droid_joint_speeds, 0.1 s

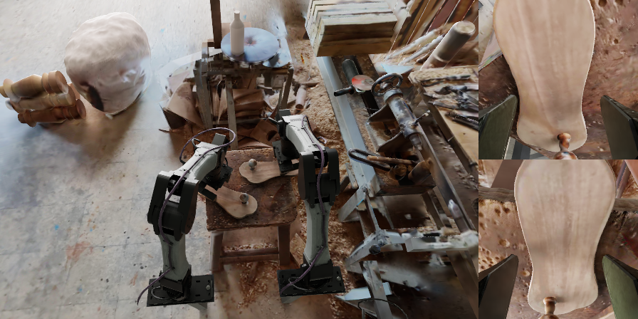R joints 4 128 104 -66 9 88, 431 -170 38, 2 -16 -99, -99 -11 0, 85. L joints -20 112 79 -54 -8 -77, 337 78 37, 9 12 -99, 84 -54 1, 86. Camera -118 26 952, 54 -3 -84, -6 -100 0

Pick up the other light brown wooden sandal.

[-0.30, 0.09, 0.31, -0.32, -0.69, -0.30, 0.00, 0.34, 0.18, 0.40, -0.46, 0.64, 0.38, 0.00]
